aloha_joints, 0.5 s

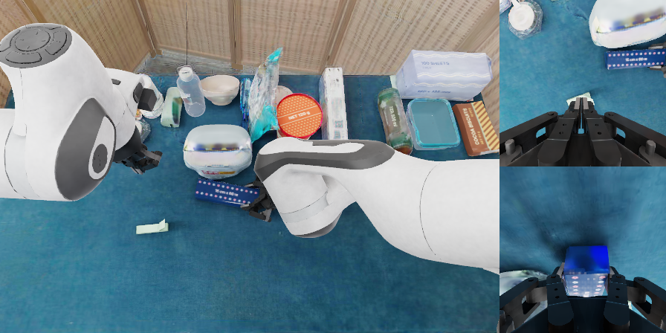R joints -20 37 44 -132 62 167 4, 469 28 27, 4 62 -78, -100 7 0, 41. L joints 15 -15 -17 -142 -6 128 -34, 444 238 249, 0 0 -100, -15 -99 0, 1. Camera 237 9 835, 36 3 -93, 10 -99 1
[0.266, -0.256, -0.292, -2.479, -0.096, 2.233, -0.593, 0.01, -0.348, 0.640, 0.772, -2.307, 1.084, 2.920, 0.067, 0.49]

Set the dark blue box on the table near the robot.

[0.266, -0.256, -0.292, -2.479, -0.096, 2.233, -0.593, 0.00, -0.458, 0.489, 0.828, -2.430, 1.126, 2.843, 0.037, 0.01]
